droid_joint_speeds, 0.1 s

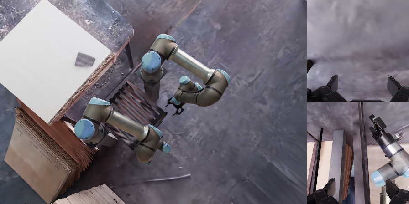R joints -79 9 108 -168 -150 134, -240 -229 -417, 14 91 -39, -99 15 -1, 88. L joints -72 32 54 -148 -81 -163, -271 5 -731, 50 0 -86, 1 100 1, 88. Camera -397 125 1797, 13 -14 -98, -73 -68 0

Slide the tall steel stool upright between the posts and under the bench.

[0.00, 0.00, 0.00, 0.00, 0.00, 0.00, 0.00, -0.02, -0.02, 0.03, 0.00, -0.01, -0.01, 0.00]
